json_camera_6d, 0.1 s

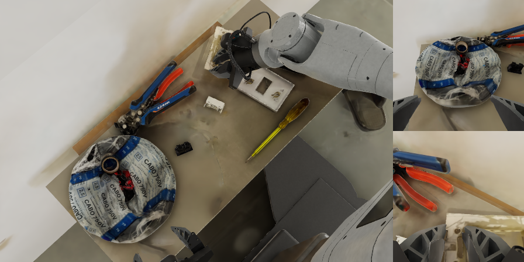R 48 -153 1160, -63 8 77, 27 -91 32, 22. L -76 222 952, -47 -43 77, 80 -57 17, 79. Camera 1113, 0 -31 -95
{"right": {"position": [0.048, -0.153, 1.160], "rotation": [-0.728, -0.405, -0.553, 0.265, -0.911, 0.317], "gripper": 0.022}, "left": {"position": [-0.076, 0.222, 0.952], "rotation": [-0.367, -0.697, -0.616, 0.803, -0.572, 0.168], "gripper": 0.079}}

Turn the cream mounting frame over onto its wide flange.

{"right": {"position": [0.049, -0.148, 1.152], "rotation": [-0.721, -0.435, -0.540, 0.273, -0.894, 0.355], "gripper": 0.000}, "left": {"position": [-0.075, 0.218, 0.952], "rotation": [-0.362, -0.694, -0.622, 0.817, -0.557, 0.147], "gripper": 0.064}}
